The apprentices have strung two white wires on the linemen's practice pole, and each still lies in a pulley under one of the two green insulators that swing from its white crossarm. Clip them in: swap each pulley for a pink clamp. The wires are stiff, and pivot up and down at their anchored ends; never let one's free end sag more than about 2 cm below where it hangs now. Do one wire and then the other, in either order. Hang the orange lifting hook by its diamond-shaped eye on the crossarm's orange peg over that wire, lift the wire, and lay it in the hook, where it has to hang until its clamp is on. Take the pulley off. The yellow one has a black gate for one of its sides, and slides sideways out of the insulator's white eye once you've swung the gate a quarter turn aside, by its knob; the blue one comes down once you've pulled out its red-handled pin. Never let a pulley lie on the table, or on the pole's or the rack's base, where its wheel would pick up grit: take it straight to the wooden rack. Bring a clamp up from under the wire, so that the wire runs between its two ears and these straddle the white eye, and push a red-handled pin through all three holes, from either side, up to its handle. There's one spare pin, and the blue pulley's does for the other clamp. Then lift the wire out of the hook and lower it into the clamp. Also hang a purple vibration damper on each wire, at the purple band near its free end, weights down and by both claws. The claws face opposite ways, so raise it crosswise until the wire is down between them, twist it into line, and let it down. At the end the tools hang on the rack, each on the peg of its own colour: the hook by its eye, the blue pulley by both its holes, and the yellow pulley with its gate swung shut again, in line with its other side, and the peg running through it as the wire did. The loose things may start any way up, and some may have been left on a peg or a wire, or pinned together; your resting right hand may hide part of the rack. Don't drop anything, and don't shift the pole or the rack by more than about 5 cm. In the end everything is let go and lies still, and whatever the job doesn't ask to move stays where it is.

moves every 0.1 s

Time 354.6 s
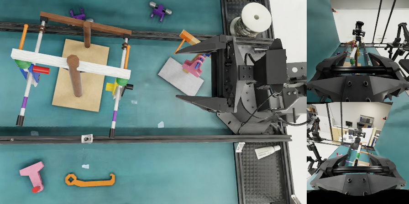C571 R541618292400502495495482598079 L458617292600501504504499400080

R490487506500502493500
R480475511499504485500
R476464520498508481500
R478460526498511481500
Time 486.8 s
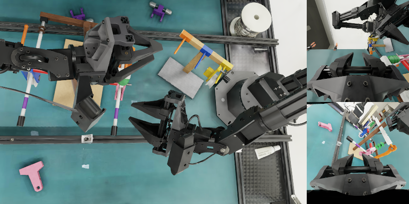C571 R524654278411531533504432573030 L528609298597520516482597485034

R499493477522500501494 L485487504497521505508
R500493475522500501500 L483495496498521507505
R501493475522500500500 L485504492498520512505
R502494477522500500500 L487508495499518516500
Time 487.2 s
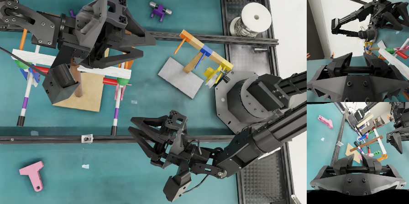C571 R523651270411521540503414551027 L523609299595531492468594488041

R499494478522500500500 L486508508500515518500
R497495479522499500500 L485509519500514519500
R490497488516499501500 L483515523499514519500
R484498496511498501500 L480519525498513519500
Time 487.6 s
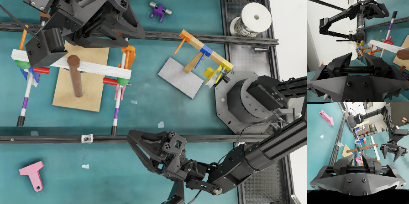C571 R522650264410511543502404529027 L518613305583552477446584496042

R486498500506499501500 L487512515498509513500
R491498503 L488513508499508510500
R496498501 L489514502499508509500
R498497500 L488517502499508510500
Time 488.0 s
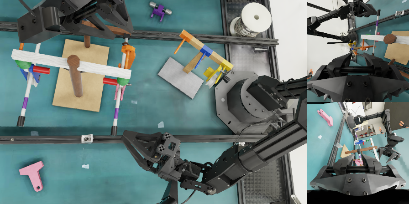C571 R519651264410510543502403526027 L513618310572563471435576502042

R499498501 L489513505499506508500
R498498500 L494508502499504505500
R498498500 L501506497499503502500
R499498501 L505506494
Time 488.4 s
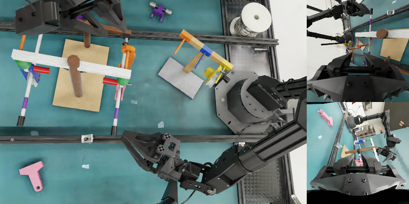C571 R519651264410510543502403526027 L511622312567568469430571504042

R499497501 L506506493
R499498501 L506506493499502500500
R499498501 L506507491498503501500
R499498501 L506507491498503501500
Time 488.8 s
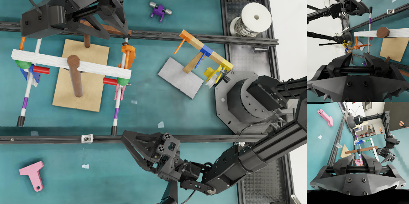C571 R519651264410510543502403526027 L512624312566569469429570504042

R499497501 L506506491498503500500
R499497501 L505502491
R499498501 L504500492
R499498501 L503498492
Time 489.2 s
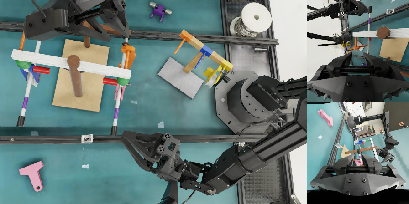C571 R519650264410510543502403526027 L512626311565569468428569505042

R499498501 L503497492
R499498501 L503497492
R499498501 L503497492
R499498501 L503497492
R499498501 L503498492
R499498501 L502499494
R499498501 L501499497
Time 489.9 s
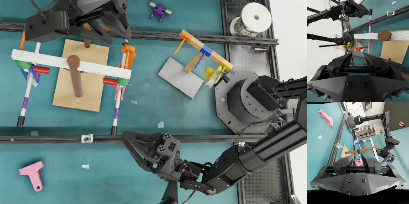C571 R519650264410510543502403526027 L513625310565568467429570505042

R499498501
R499498501
R499498501
R499498501
R499498501
R499498501
R499498501
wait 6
R496499502 L505505498501500500500
R492499503 L510509496502500500500
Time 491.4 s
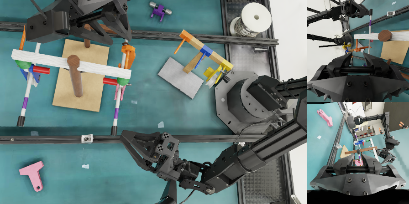C571 R518650265410509543502403525027 L514626309565568467429570505042

R491499505 L512510494
R492500504 L510509494502500500500
R495501502 L506505497
R495501501 L505504498
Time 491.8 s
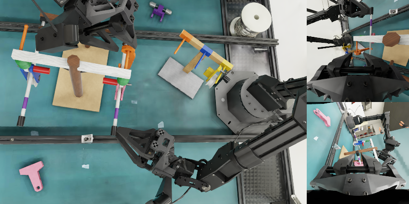C571 R515650266410509543503403526027 L517629307565569467429570507042

R494501502 L505503499
R492502503 L506504498
R492503503 L506504497
R492504503 L505505497
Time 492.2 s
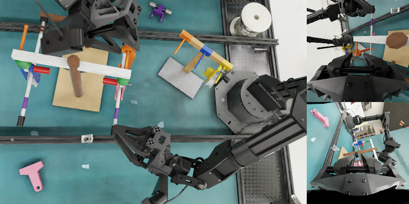C571 R513649267410509543503404526027 L519631307565569468429570507042

R495504501 L503503498
R498504501 L502501499
R499504499
R500504499
R500504499
R500505499
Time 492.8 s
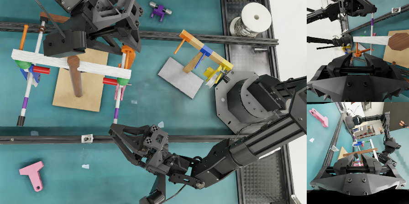C571 R512649268410509543503404526027 L519631307565569468429570507042

R500505499
R500505499
R500504499
R500504499
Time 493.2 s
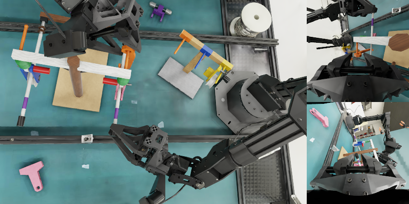C571 R512649268410509543503404526027 L519631306565569468429570507042

R500503500
R500503500
R500503500
R500503500
R500503500
R500503500
hold
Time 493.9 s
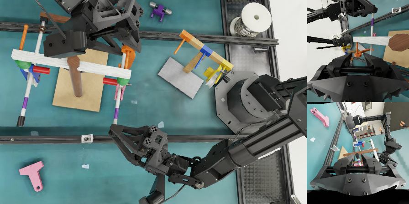C571 R512650268410509543502403526027 L519631306565569468429570507042

hold
hold
R500497501 L499500500501500500473
R500493501 L500500500501500500473
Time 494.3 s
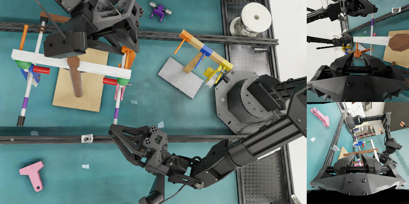C571 R512650268410510543502403525027 L519631306565569468429570507029

R500489502 L500499500501500500483
R500486502 L499500499500500500490
R500486501 L499500499500500500490
R500487502 L499500499500500500490
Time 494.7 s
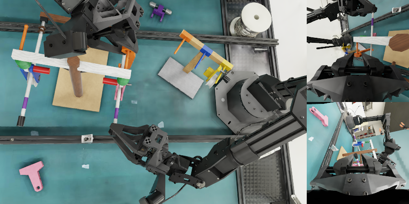C571 R512648268410510543501403524027 L520631306565569468429570507026

R500486502
R500485502
R500486502
R500489501
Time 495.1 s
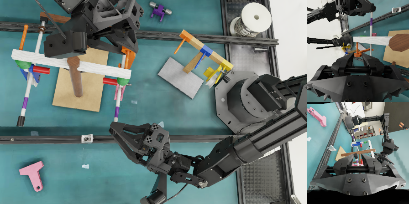C571 R512646268410510543501403524027 L520631306565569468429570507026

R500493501
R500493500
R500493500
R500493501
R500494501
R500493501
R500493501
R500493501
R500493501
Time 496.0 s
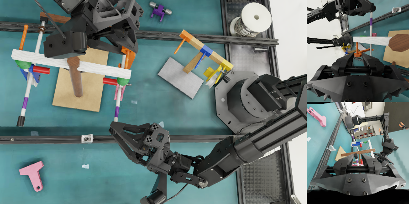C571 R512645268410510543501403525027 L519631307565569469429570507026

R500493501
R500495500
R500497500
hold
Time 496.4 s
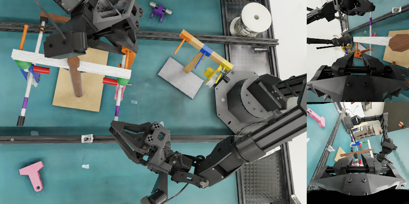C571 R512644269410510543502403525027 L519631306565569469429570507026

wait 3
L500500500499501494490
L501499500498502489490
L501499501497501485490
L501499504497500484490
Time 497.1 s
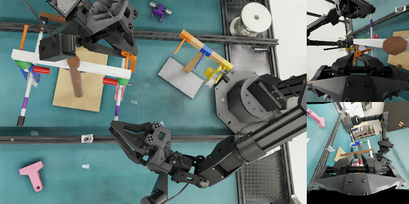C571 R512644269410510543502403526027 L520631305573559465440579508026

L500498506497499490490
L500496507498498496490
R500507499 L500497507
R500515498 L500497507
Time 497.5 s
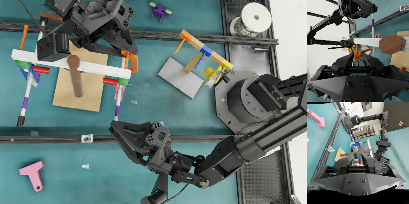C571 R512644269410509543503404526027 L520631305576554464444582506026

R500522497 L500497505
R500525496501500500500 L500497505
R500519497 L500497505
R501517496 L500498505
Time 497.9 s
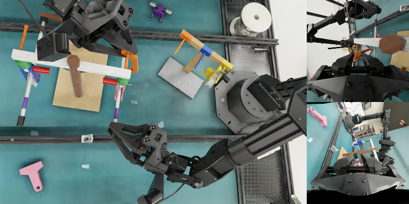C571 R511649269411509544504404526027 L520631305576554464444583506026

R501517496 L500498505
R501515495 L501498504
R502514495 L501498503
R502513496 L501498502
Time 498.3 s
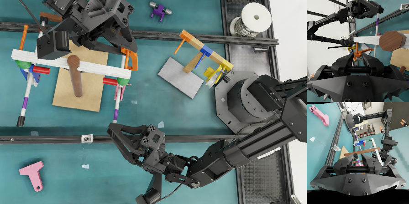C571 R511653269411509544504404526027 L519631306576554464444583506026

R502513496 L501498501
R502513495 L501498501
R503514495 L501498501
R503513495 L501498501
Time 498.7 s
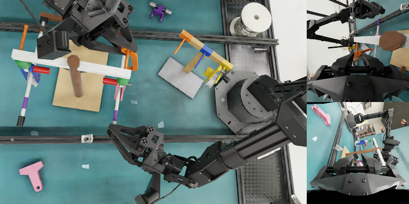C571 R511655268411509544504404526027 L519631306576554464444583505026

R503510496 L501498501
R502508496
R502507497
R503506496
R503506496
R502506497
R502506497
R502506497
R502506497
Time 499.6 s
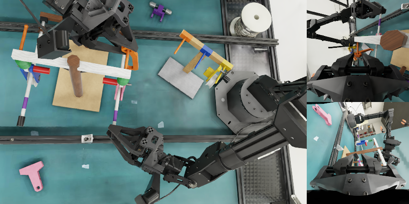C571 R511656268411509544504404526027 L520630306576554465444583506026

R502506497
R502504497
R502504498
R502502500
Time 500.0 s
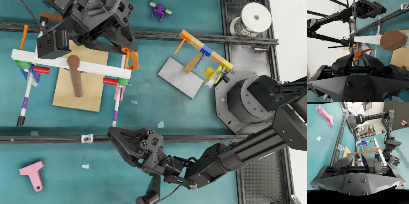C571 R512657267410509543503403526027 L520630306576554465444583506026

R501501501
R501501501
R501501501
R501501501
R501501501
R501501501
R501501501
R501501501
R501501501
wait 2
R508500498 L500500504
R513499494 L501499508
R512498494 L501501509
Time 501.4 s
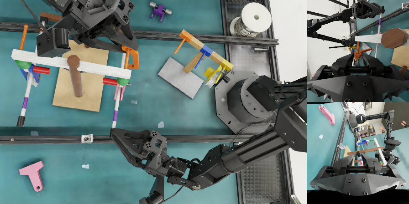C571 R515658266410509543502403525027 L520629307576554464445583506026

R511496494 L500503510
R510495497 L501503512
R510495497 L501503514
R509494497 L501503515
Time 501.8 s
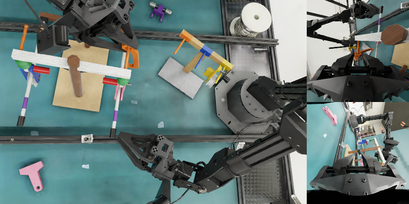C571 R518658264410509543502403524027 L520629308576554463445583507026

R506494498 L501503514
R503494499 L501503514
R500494500 L501504513
R500494501 L502505511
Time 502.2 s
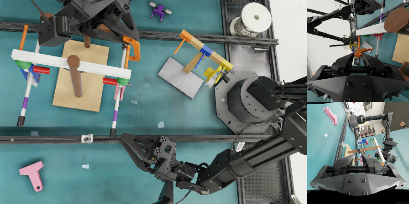C571 R519658264410509543502403524027 L520628312577553465445584506026

R500495501 L501507507
R500495501 L501507504
R499495500 L501507503
R499495500 L501507502
R499495500 L501507502
R499495500 L501507502
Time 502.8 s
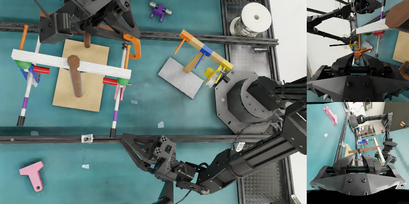C571 R519658264410509543502403524027 L520628313577553465445584506026

R499495500 L501507502
R499495500 L500506502
R499496500 L500505502
L500505502
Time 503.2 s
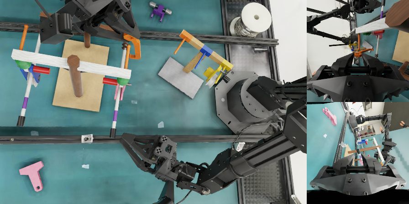C571 R519657264410509543503403525027 L520629313577553465445583506026

L500505502
L500505501
L500503501
L500503501
L500503501
L500503501
L500503501
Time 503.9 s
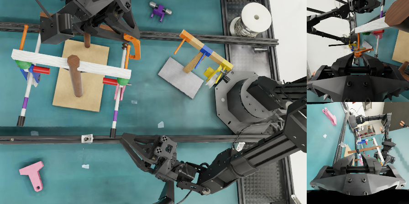C571 R519657264410509543503403525027 L520629313577554465445583506026

L500502501
hold
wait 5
R492496489501496501500 L505499505499500499490
R483493477502492502500 L510497509
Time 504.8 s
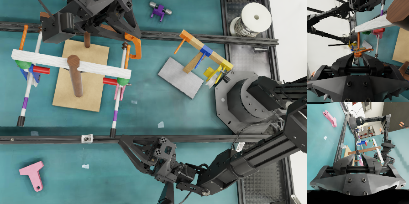C571 R518656261409508541503403526027 L522630314577553464445583506026

R484493477502492502500 L509498510
R476500491504498500500 L493491507499500499490
R467505504505504498500 L478485504498501499490
R462507511506506497500 L470480504497502499490
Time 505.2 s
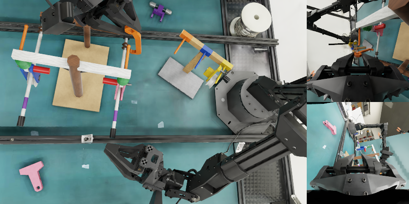C571 R508654258408506539504403523027 L520628317576553463445583504026

R464510510507508498500 L463483506497502498490
R466512505509510498500 L459491507497503497490
R470512502509510499500 L459497508497502497490
R467507502507509499500 L460493504
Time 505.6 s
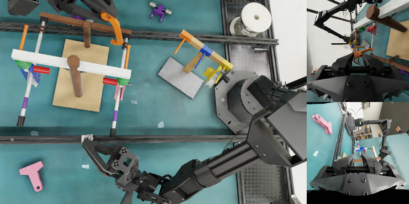C571 R497656260413503549504401513027 L507625322577549460447585503026

R463504504505508498500 L461487497500500499490
R460501505504507497500 L461483492
R459501509504506497500 L461488491502499500490
R459501509505504497500 L461495492503499501490
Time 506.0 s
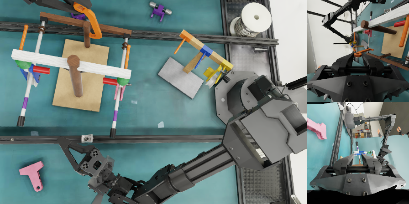C571 R483656262417503556502400507027 L494620321578549461448585503026

R459501511505504498500 L461500492503498502490
R465503512505502499500 L466514496501499501490
R470504513504501499500 L470527502499500499490
R476505513504500499500 L475532505
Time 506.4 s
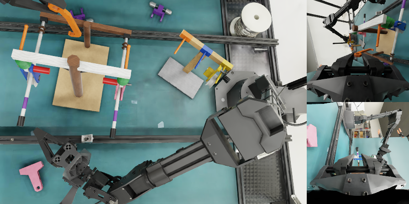C571 R472657267419501559500400502027 L483624322579550463449586506026

R484504508 L483523503
R492502503 L484514494
R497501499 L483509489499500500490
R498501498 L481506487
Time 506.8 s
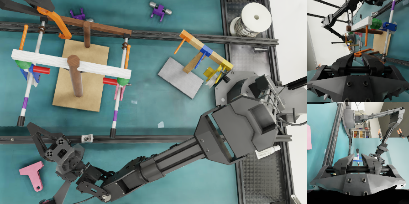C571 R469657269419501559500400501027 L478627321579549464449586505026

R498500498 L483507489500499500490
R499501498 L486507491
R499500498 L491507494
R499500498 L493507494
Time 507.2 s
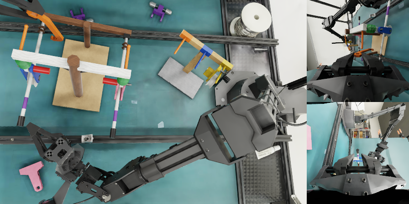C571 R469657269419501559500400501027 L474628320580549465450586505026

R499500498 L493506493
R499500498 L492506492
R499500498 L492507491
R499500498 L493508492
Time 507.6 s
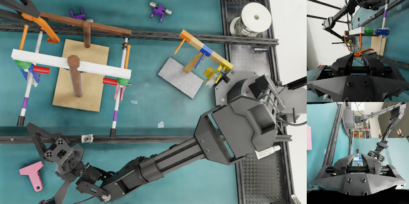C571 R469657269419501559500400501027 L472628318580549465450586505026

L495507493
L497506495
L498506497
L498506497
L498506497
L498506497
L498506497
